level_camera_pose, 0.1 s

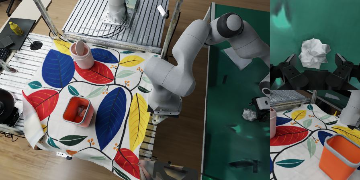R 749 948 282, 0 100 2, -1 -2 100, 85. Camera 998, 0 91 42, 100 0 0
R687737321500600502499498600085

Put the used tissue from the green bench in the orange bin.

R689742320500600500499500600085
